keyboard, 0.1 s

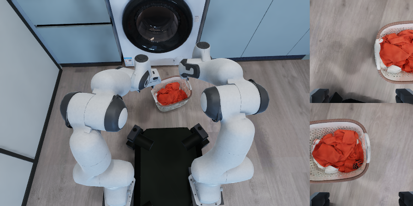R 235 975 719, 0 100 1, 96 0 30, 78. L -79 979 635, 1 100 0, 95 -1 31, 78. Camera 1321, -2 88 48, 100 2 0

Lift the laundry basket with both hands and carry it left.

R> a1 f10 w10 q1 L> d6 f10 w7 q1
